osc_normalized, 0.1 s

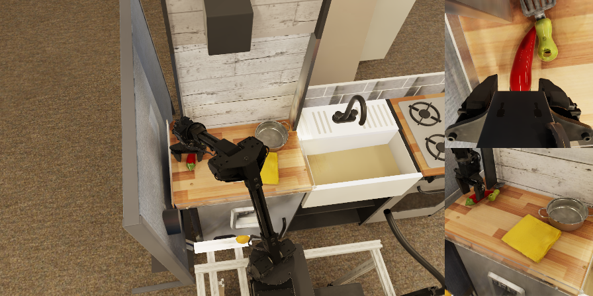R 326 176 38, 0 0 -100, -9 -100 0, 50. Camera -161 122 913, 50 -4 -86, -9 -100 -1

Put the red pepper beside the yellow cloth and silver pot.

[-0.001, -0.003, -0.021, 0.000, 0.000, 0.000, -0.79]
